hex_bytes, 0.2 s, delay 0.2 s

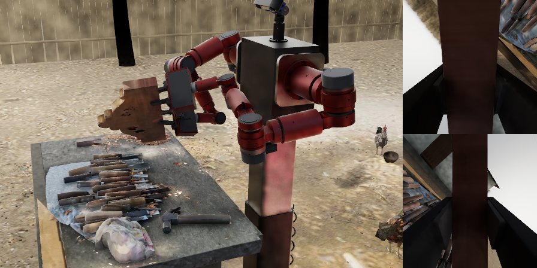R -164 599 1836, -88 -15 -44, -16 -79 59, 33. L -172 464 1655, -96 27 10, 16 79 -59, 32. Camera 876, 0 34 94, 100 0 0

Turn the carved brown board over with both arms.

82B8208317E87E3860FFF7BE77D82C7DC83185DFFF
